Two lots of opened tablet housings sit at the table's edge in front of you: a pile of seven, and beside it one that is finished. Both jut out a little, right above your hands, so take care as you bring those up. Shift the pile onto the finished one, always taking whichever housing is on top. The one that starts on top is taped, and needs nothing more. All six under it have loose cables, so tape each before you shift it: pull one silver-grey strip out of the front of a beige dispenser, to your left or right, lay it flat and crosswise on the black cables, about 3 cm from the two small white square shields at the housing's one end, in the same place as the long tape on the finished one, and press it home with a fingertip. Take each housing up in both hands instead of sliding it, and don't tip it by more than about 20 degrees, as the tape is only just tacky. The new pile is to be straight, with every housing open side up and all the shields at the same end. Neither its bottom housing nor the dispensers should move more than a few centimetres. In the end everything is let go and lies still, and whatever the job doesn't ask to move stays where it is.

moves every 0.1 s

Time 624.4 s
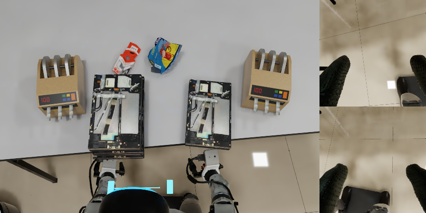C567 R538774313476568569597518516074e542703255 L450786313488575565597522493074e455710258

R498496489502499501460 L498503488499502498460
R495493477504499502460 L497506476498505497460
R489473475509496506469 L489500467499511492460
R485455480514494509488 L483492466500516487460
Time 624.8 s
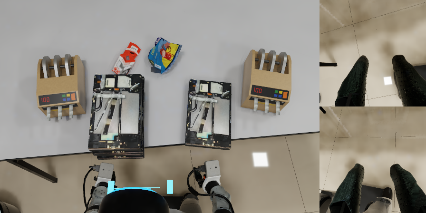C567 R537771302472565571596521518031e542704242 L447788301498578562597516483020e451711249

R485438488516494511500 L478472472504516485472
R486430496515495512500 L480456481507514485490
R486426502513495510500 L479441492510510487500
R488426504511496509500 L479434499511507488500
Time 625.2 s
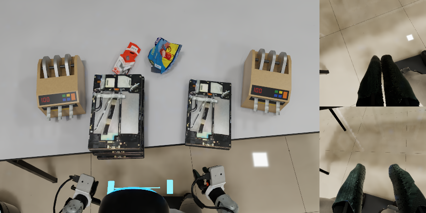C567 R534752298463552577592527526029e542700226 L440777292519575564595503469000e441707234

R485426507510497507500 L480429504512504490500
R483427509509497506500 L481427507512503492500
R479429513508498504500 L482426510512501493500
R476432514506499502500 L483425512512500494500
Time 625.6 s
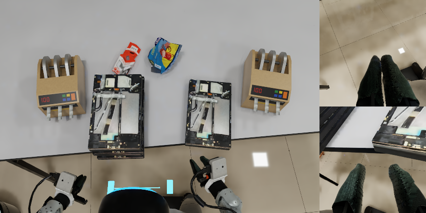C567 R528724303457540581590529533029e542698221 L433750294531562572593496463000e434698223

R473441514505500501500 L485425514511499495500
R471448514505499500500 L486424516510499496500
R475463512503500499500 L490424519510499496500
R478473509502500499500 L492425520509499496500
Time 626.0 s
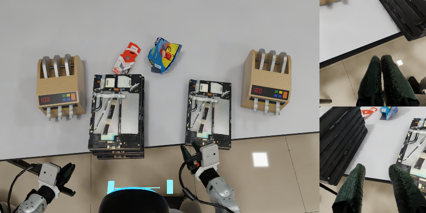C567 R519707309459535584591525534029e541702229 L430726299534552578593495463000e428691221

R476478509501500498500 L497427524508499497500
R473476513502500497500 L499429526506499498500
R460472518504499497500 L506436532504500498500
R452471522505500497500 L511441537502501498500
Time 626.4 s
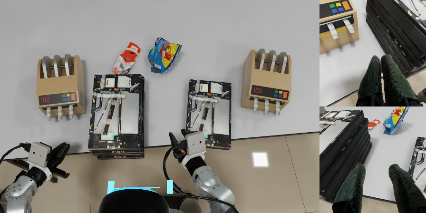C567 R509697317462531587592519534029e542704244 L432702310538545581592495460000e421686229

R455481524504501494500 L515458539499502499500
R462493525502502492500 L516474538497501499500
R477501522501502493500 L510494529495500498500
R484503519501501496500e496495518 L505503522495500499500
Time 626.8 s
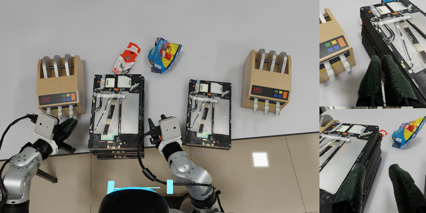C567 R496693325464530588593511534029e532704258 L439694323541546578590493456000e415681244

R494502511 L499505511497499500500
R496500505 L497499506
R496498499 L495495502
R496497499 L495492503
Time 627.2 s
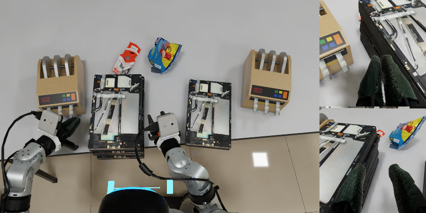C567 R496694328467531589594509532029e533703260 L440696325542549576590492456000e415681247

R497497499 L494491503503498500500
R497497499 L495491503503498500500
R497497499 L495492502
R498498500 L497495501
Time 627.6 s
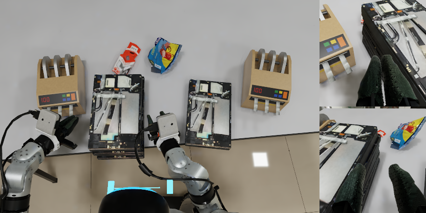C567 R496694327466531589594510533029e533703260 L439695325541548578590492457000e415681247

R499498500 L498497501
hold
hold
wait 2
R498508506497498501500 L504506507498498502500
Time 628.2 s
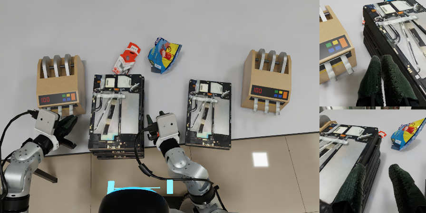C567 R495693328465530589594510533029e533703261 L439694326540547579591493458000e415681248

R496515513494496502500 L508512514496496503500
R495523520491495502500 L512523518492494504500
R495527522490495503500 L513531518490493505500
R496527517492496502500 L512533513491495504500
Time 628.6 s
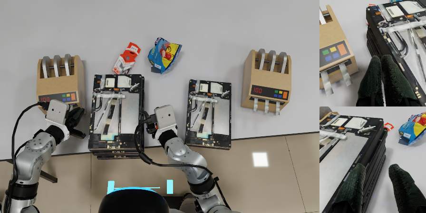C567 R493701333458537583591516539029e534702264 L443698333532552579593496465000e417682255

R498524512495498502500 L509531508492497503500
R497513507 L507521503495498502500
R495505504 L506510501498499502500
R492499501500499500500 L511503498499502500500
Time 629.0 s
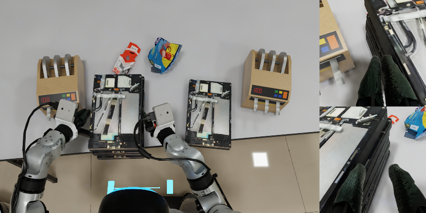C567 R491705335456540581590519540028e534701265 L445704335529557577594496467000e418684258

R488496499500498501500 L516500497500504498500
R486495496500496502500 L518500497499505497500
R484495494500495504500 L521499496499506496500
R484493494501494504500 L521499496499507495500
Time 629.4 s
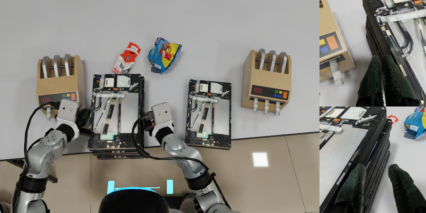C567 R490705335457540581590519538027e533701266 L445704335527558577595497469000e419685260

R485492495501494504500 L520498496500507495500
R498481499502494504500 L534485500501507494500
R512469502502494504500 L548473504501508494500
R532462507502495504500 L568468508500509495500
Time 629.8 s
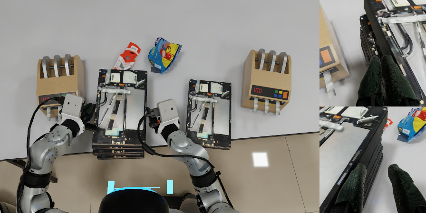C567 R497701337458540581591517538027e536700268 L452697338528555579595496469000e422685266

R543463509502495505500 L578475507498510496500
R549468509501496505500 L583484505496511497500
R547469507501496506500 L581488502495511498500
R547471507502496507500 L580490502495510499500e540487535
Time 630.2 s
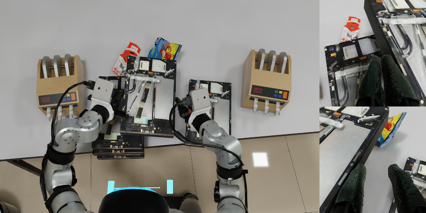C567 R519693341461542582592516535027e548695272 L474689343531554578594495466000e436684282

R549474507502496507500 L581490501496510499500e544485530
R550477506503497507500 L583493499497510498500
R551479506503498507500 L585493498498510498500
R551485505504497507500 L585498497499510499500
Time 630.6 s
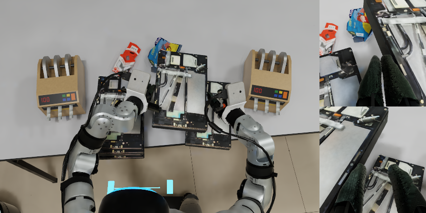C567 R542690343464543583593517532027e562688269 L497686347534557575593494463000e451679290

R552490505505497507500 L586502496499510499500
R548506504506497506500 L582518493500510498500
R543516504507497506500 L577528491501510497500
R530531504507497504500 L564541489502510497500
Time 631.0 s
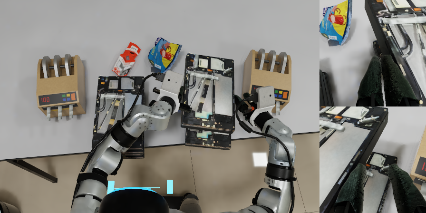C567 R562699344465543584594520529027e569684263 L518695348534558573592494462000e465679291

R520540504507497503500 L555548488502510497500
R509545504506496502500 L543550488503510497500
R504545504505496501500 L537545489504510497500
R499534503505496500500 L531531490505509497500
